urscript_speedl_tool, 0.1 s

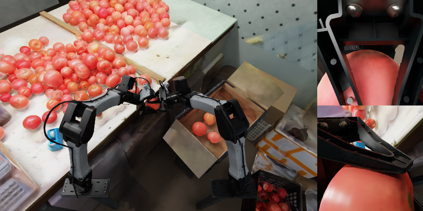R -18 790 548, -95 32 -9, 31 95 3, 64. L -8 796 552, 86 51 6, 8 -2 -100, 86. Camera 923, 2 82 57, 100 -2 0

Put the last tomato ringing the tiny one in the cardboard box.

speedl(in_tool([0.007, 0.062, -0.121, -0.35, 0.10, 0.06]), a=5) # right
rq_move(95) # right
speedl(in_tool([-0.046, 0.007, -0.099, 0.13, -0.11, -0.20]), a=5) # left
rq_move(44) # left
